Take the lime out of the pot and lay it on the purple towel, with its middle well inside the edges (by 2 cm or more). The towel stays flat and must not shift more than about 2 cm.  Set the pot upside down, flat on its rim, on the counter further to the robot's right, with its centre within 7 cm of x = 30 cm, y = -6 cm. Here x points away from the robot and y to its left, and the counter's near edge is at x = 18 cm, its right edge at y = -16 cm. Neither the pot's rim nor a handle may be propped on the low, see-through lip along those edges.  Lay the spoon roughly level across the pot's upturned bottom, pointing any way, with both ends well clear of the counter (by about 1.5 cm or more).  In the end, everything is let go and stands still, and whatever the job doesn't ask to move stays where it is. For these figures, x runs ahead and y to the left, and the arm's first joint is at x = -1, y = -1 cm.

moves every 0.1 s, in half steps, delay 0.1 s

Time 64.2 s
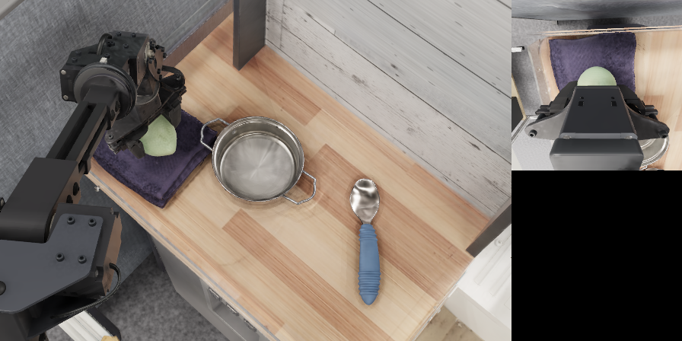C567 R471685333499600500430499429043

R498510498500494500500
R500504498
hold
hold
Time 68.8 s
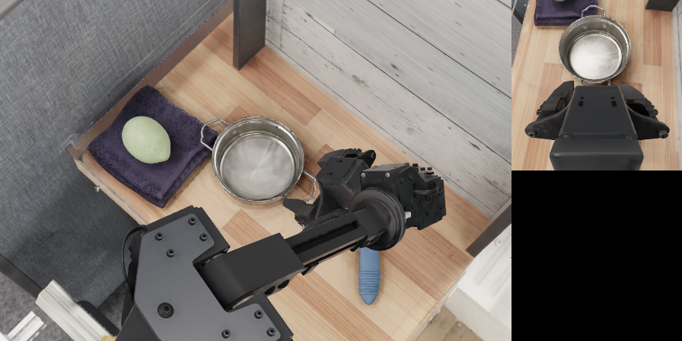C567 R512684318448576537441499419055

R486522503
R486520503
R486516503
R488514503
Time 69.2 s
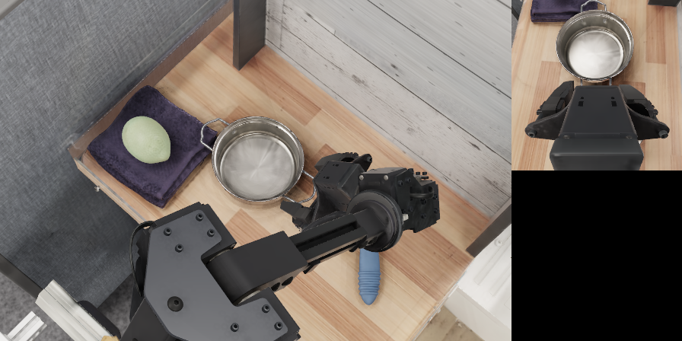C567 R511686318447576537441499419055

R490508502498498502460
R490506502498500502460
R490506502498498500460
R490504502498498500464
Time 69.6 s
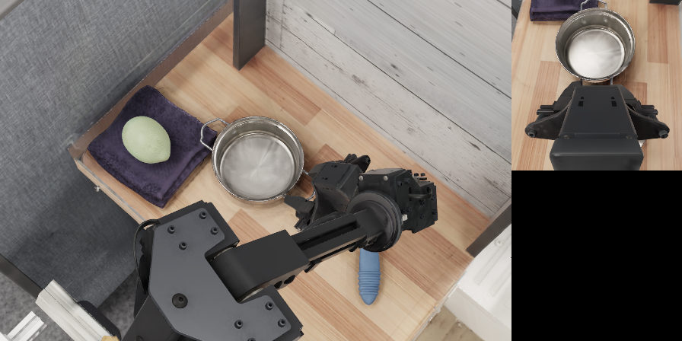C567 R511687318447576537441498419037

R490504502498498500464
R492504502498500500464
R494504501
R498504498
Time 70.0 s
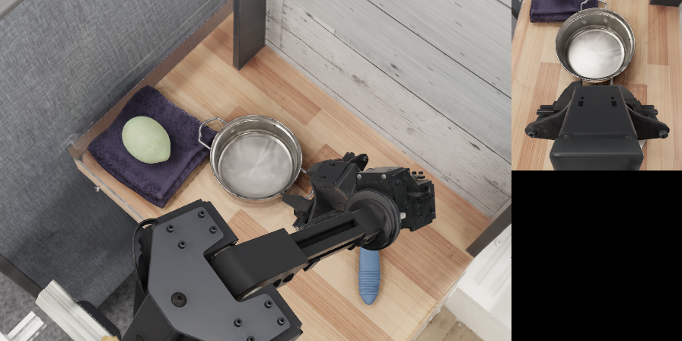C567 R510687319447576537441498419037

hold
hold
hold
hold
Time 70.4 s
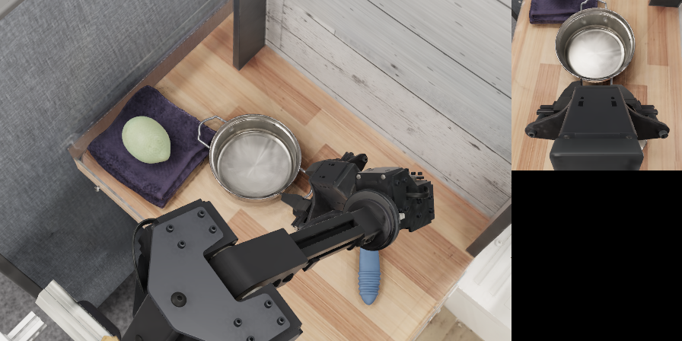C567 R510687319447576538441498420037

hold
R500470498494500491490
R501438496488502482490
R505430495481502471490
R510432500482504467490
R507440496482504465490
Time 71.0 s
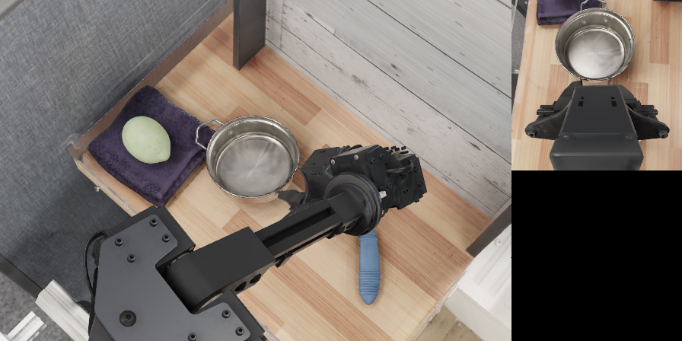C567 R510681317456586528439494421037

R507446494482504465490
R506450490482502465490
R505456485480504466490
R504458481478504468490
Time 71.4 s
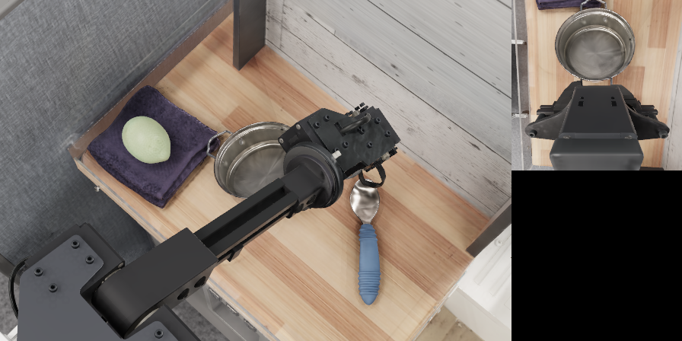C567 R511673314478597512436495423037

R501460477478504468490
R503458475478504468490
R503456475478504468490
R502456473477504470490
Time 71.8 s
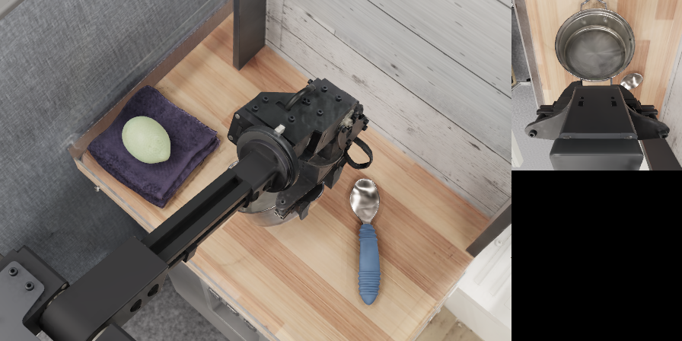C567 R512668309501600496433498425037

R504456470477506470490
R504460470475506471490
R504462470475506469490
R502466471475506469490
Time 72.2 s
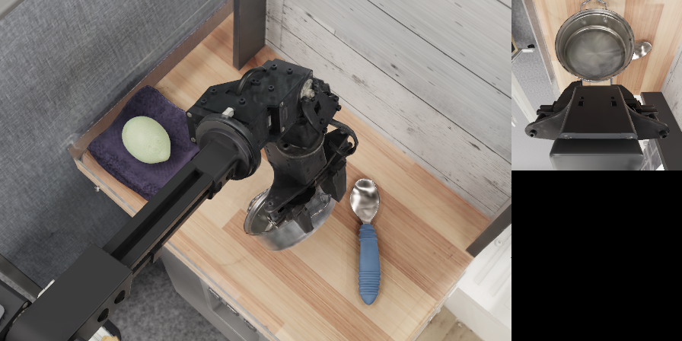C567 R513662303521595477431498428037

R502468471475506471490
R502472473475506471490
R504476472475508471490
R503484475473508471490
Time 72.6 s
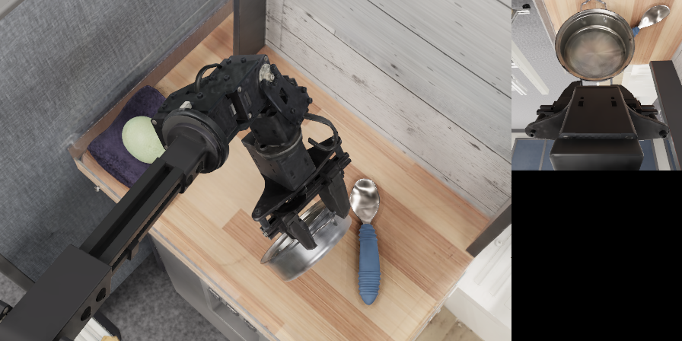C567 R514658297538583459428498430037

R503488475471506472490
R501494477471506472490
R502498481471508472490
R501502485469508472490
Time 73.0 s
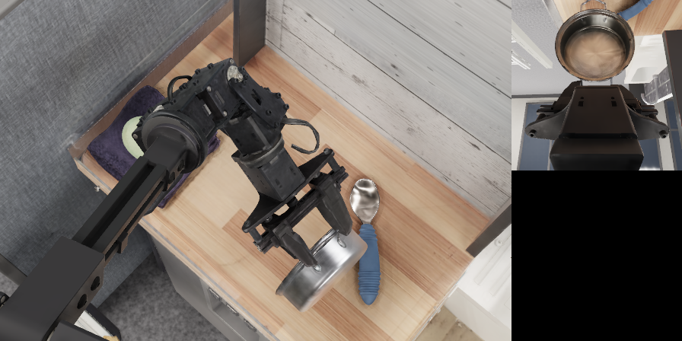C567 R514656293552564444426500433037

R501504487469508472490
R500508492470508474490
R501510494472506476490
R502506498480506482490
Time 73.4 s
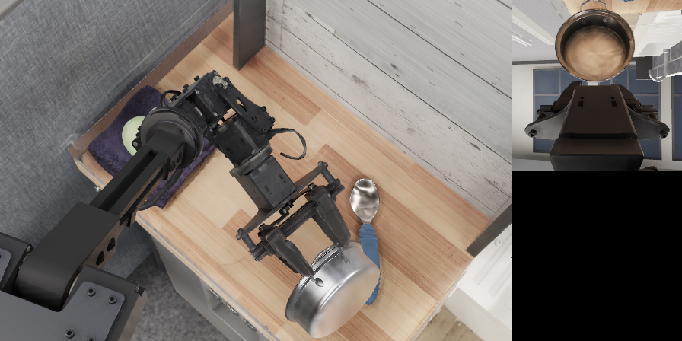C567 R514658291559542431424500436037

R500504498482506486490
R502504500482506484490
R502504500482506482490
R502504500484506485490
